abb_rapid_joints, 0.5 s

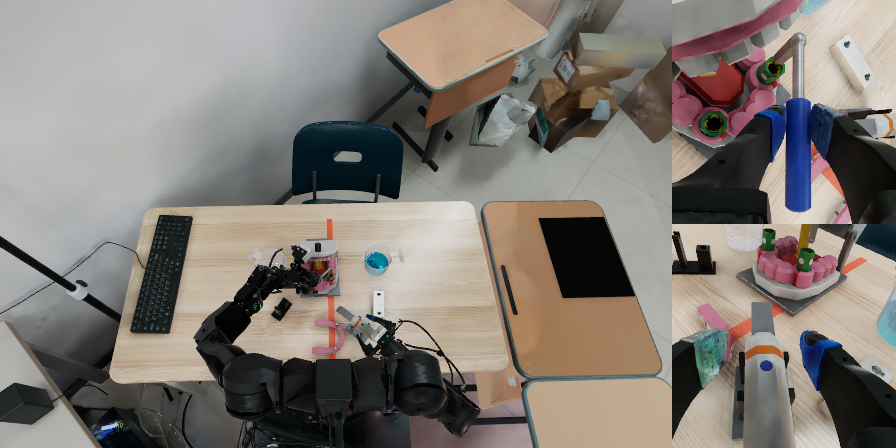R joints -13 34 -38 69 8 5 41, 221 -88 94, 72 66 -20, 69 -72 12, 46. L joints -41 -33 60 67 -72 -22 38, 348 37 128, 25 -70 -67, -64 -64 42, 16. Camera -113 7 1295, 49 -2 -87, -2 -100 1
T_ROB_R: MoveAbsJ [-12.8,34.0,-37.8,69.2,8.4,5.3,41.5], vmax, fine, tool0;
T_ROB_R: g_MoveTo 46.0;
T_ROB_L: MoveAbsJ [-40.7,-32.8,59.9,66.5,-72.0,-22.3,38.0], vmax, fine, tool0;
T_ROB_L: g_MoveTo 15.7;

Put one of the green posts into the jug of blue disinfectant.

T_ROB_R: MoveAbsJ [-9.0,28.8,-37.6,71.9,12.0,6.8,30.8], vmax, fine, tool0;
T_ROB_R: g_MoveTo 45.5;
T_ROB_L: MoveAbsJ [-36.4,-32.6,55.8,68.5,-69.1,-20.5,37.0], vmax, fine, tool0;
T_ROB_L: g_MoveTo 0.0;
